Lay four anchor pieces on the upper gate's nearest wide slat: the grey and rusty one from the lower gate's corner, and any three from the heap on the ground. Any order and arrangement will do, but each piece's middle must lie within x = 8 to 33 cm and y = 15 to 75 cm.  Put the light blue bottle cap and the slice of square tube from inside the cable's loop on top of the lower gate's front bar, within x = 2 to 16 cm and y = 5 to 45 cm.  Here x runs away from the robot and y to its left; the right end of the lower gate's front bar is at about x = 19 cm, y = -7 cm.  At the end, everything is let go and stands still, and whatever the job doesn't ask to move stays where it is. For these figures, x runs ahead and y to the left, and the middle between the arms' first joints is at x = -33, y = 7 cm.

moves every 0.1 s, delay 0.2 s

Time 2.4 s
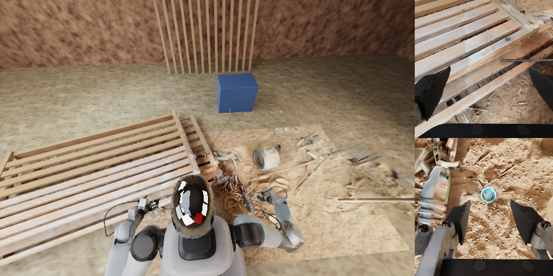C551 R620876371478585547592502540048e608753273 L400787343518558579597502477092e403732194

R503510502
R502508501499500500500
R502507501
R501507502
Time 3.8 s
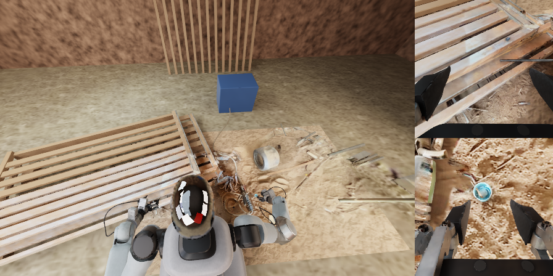C551 R621884373478586546592502540048e603758281 L400787343518558579597502477092e403732194

R497509503
R500509505
R498509505
R499508503
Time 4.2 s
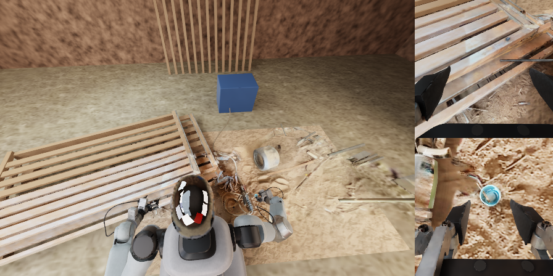C551 R618888375478586546592502540048e600760284 L400787343518558579597502477092e403732194

R500506502
R500505502
R499506502
R499506503
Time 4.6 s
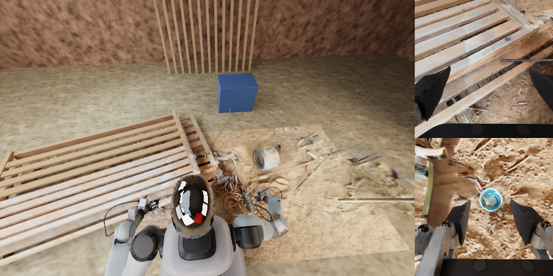C551 R618891376478586547592502540048e598762288 L400787343518558579597502477092e403732194

R499505502
R501503501499500500460
R501501500499500500460
R500500500500500500462
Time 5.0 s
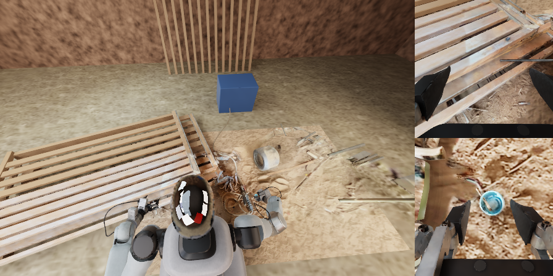C551 R617893377478586546592502540043e596763291 L400787343518558579597502477092e403732194

R500501499500500500472
R500501499500500500472
R500500499500500500472
hold
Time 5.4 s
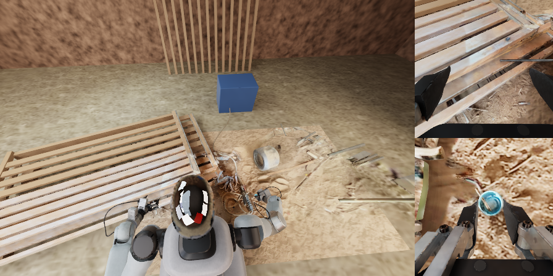C551 R617893377478586546592502540028e595763292 L400787343518558579597502477092e403732194

hold
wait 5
R498478499
R494456498
R477447499501497499490
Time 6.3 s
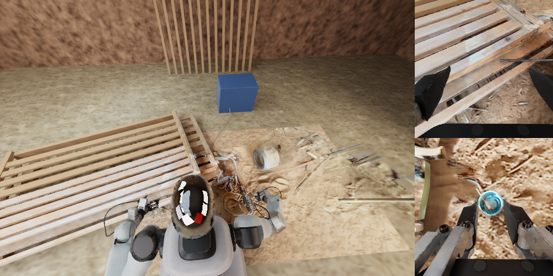C551 R617891376479587545592503538028e598761287 L400787343518558579597502477092e403732194

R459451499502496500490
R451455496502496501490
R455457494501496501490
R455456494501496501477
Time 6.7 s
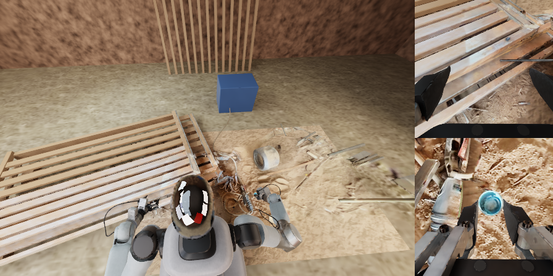C551 R609874374479587545592502539026e607753271 L400787343518558579597502477092e403732194

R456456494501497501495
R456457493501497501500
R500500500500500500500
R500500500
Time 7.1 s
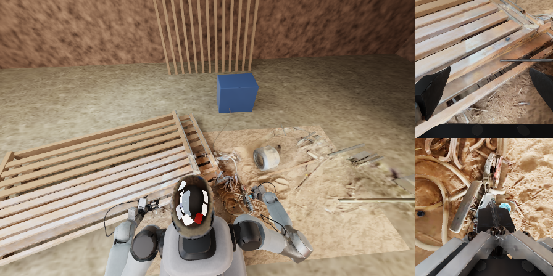C551 R591855370477587544591502542000e612746260 L400787343518558579597502477092e403732194

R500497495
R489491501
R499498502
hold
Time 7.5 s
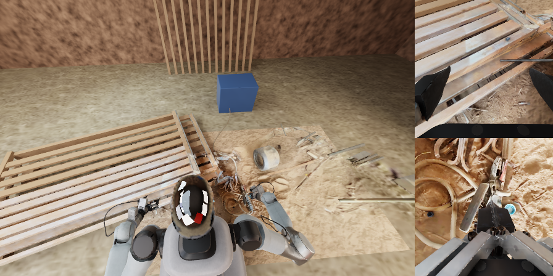C551 R591855370478587544591502542000e613744259 L400787343518558579597502477092e403732194

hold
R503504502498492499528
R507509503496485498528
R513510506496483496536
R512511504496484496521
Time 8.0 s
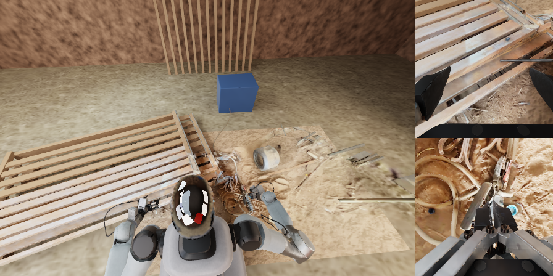C551 R591856370475588540587503549012e613744262 L400787343518558579597502477092e403732194

R511511504496484497513
R512511504496484496505
R512511505496484496500
R510511505496483496500
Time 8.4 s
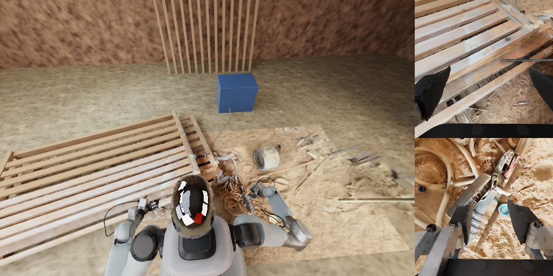C551 R596861371471591528572502569041e615743274 L400787343518558579597502477092e403732194

R510511505497484496500
R509511504497484496500
R510511504497484495500
R509511505498484495500
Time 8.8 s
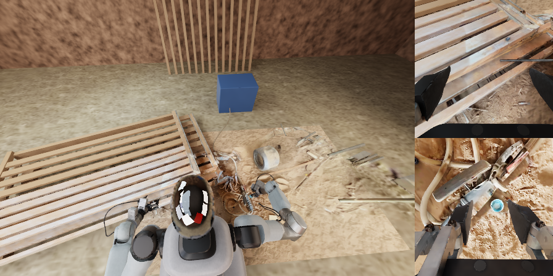C551 R601865372472595514550502587042e613745286 L400787343518558579597502477092e403732194

R508511504498483496500
R508512503498483496500
R509513504499484495500
R509515504499484494500
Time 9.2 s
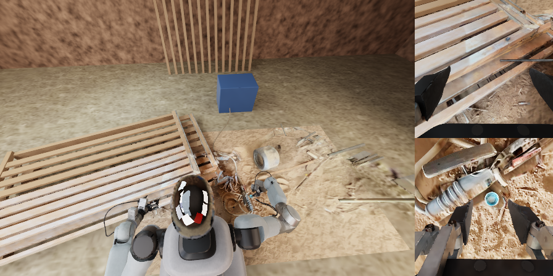C551 R606870374476597505527501596042e609747295 L400787343518558579597502477092e403732194

R505516503499489496500
R501514502499494499500
R502512500499496499500
R502510501
